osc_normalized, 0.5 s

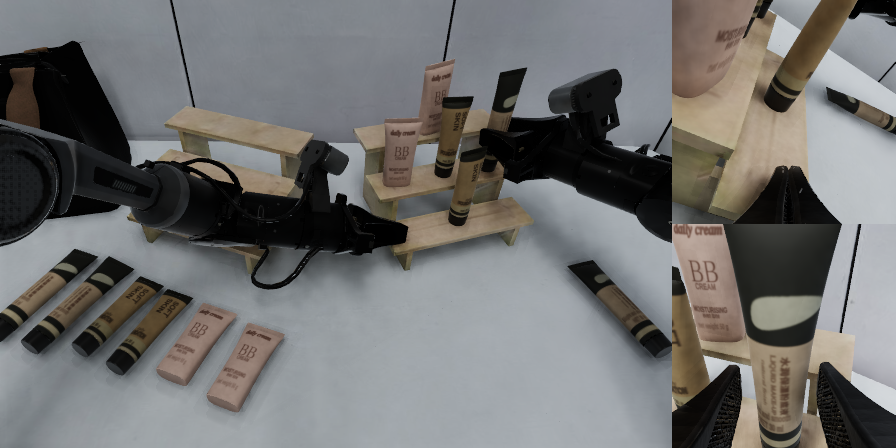R 527 -227 137, 80 58 -17, 58 -81 1, 39. L 434 -95 54, 18 -94 -28, -83 -30 47, 0. Camera 29 -13 439, 74 -2 -68, -1 -100 1

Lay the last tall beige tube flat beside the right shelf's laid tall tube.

[0.003, -0.001, 0.001, -0.006, 0.003, -0.001, 1.00, 0.000, 0.000, 0.000, 0.003, -0.003, 0.000, 1.00]
